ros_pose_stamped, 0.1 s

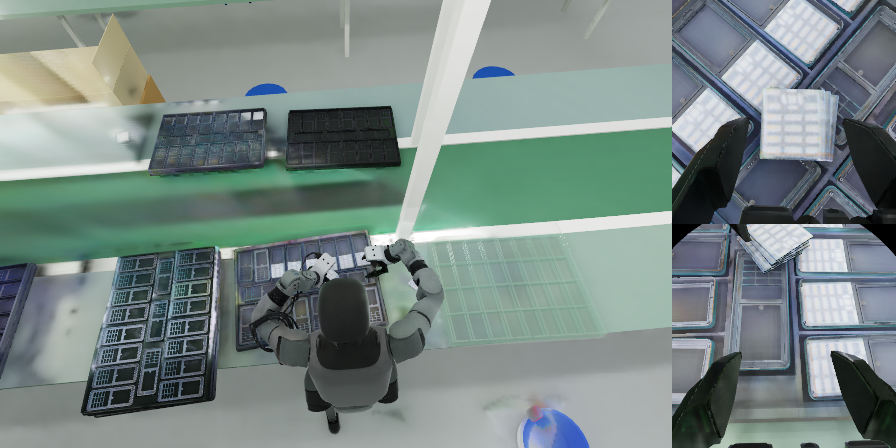R 314 -84 39, -6 70 -71, 100 8 -1, 65. L 290 58 42, 41 -42 -81, -71 -71 0, 67. Camera -150 19 1161, 50 0 -87, -5 -100 -3
right_pose: {position: {x: 0.3144, y: -0.0836, z: 0.0386}, orientation: {x: -0.627, y: -0.678, z: -0.256, w: 0.284}}
right_gripper: {position: 0.0650}
left_pose: {position: {x: 0.2897, y: 0.0583, z: 0.0418}, orientation: {x: 0.879, y: -0.365, z: 0.284, w: 0.119}}
left_gripper: {position: 0.0665}

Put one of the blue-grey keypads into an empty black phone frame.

right_gripper: {position: 0.0660}
left_pose: {position: {x: 0.2901, y: 0.0591, z: 0.0333}, orientation: {x: 0.881, y: -0.363, z: 0.282, w: 0.114}}
left_gripper: {position: 0.0658}
